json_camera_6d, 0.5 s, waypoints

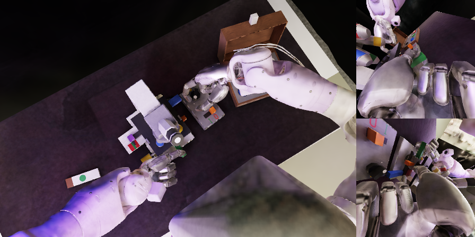R 50 -45 857, -36 73 57, 54 67 -52, 32, tips -57 -74 198, -51 -111 196, -28 -76 100, -9 -79 93, 10 -87 83. L 15 110 876, 93 -35 14, -2 33 95, 20, tips -47 82 195, -47 111 195, -23 75 103, -3 77 97, 16 85 87. Camera 952, 0 -20 -98
{"right": {"position": [0.050, -0.045, 0.857], "rotation": [0.762, -0.119, 0.636, 0.535, 0.669, -0.516], "gripper": 0.032, "thumb": [-0.057, -0.074, 0.198], "index": [-0.051, -0.111, 0.196], "middle": [-0.028, -0.076, 0.100], "ring": [-0.009, -0.079, 0.093], "little": [0.010, -0.087, 0.083]}, "left": {"position": [0.015, 0.110, 0.876], "rotation": [0.376, 0.879, -0.293, -0.024, 0.325, 0.945], "gripper": 0.020, "thumb": [-0.047, 0.082, 0.195], "index": [-0.047, 0.111, 0.195], "middle": [-0.023, 0.075, 0.103], "ring": [-0.003, 0.077, 0.097], "little": [0.016, 0.085, 0.087]}}

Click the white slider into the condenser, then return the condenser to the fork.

{"right": {"position": [0.050, -0.045, 0.856], "rotation": [0.762, -0.120, 0.636, 0.535, 0.669, -0.516], "gripper": 0.034, "thumb": [-0.057, -0.074, 0.198], "index": [-0.051, -0.110, 0.196], "middle": [-0.028, -0.076, 0.100], "ring": [-0.009, -0.079, 0.093], "little": [0.009, -0.087, 0.083]}, "left": {"position": [0.014, 0.109, 0.876], "rotation": [0.376, 0.878, -0.295, -0.030, 0.330, 0.944], "gripper": 0.031, "thumb": [-0.047, 0.081, 0.195], "index": [-0.047, 0.111, 0.195], "middle": [-0.023, 0.075, 0.103], "ring": [-0.003, 0.077, 0.097], "little": [0.016, 0.085, 0.087]}}
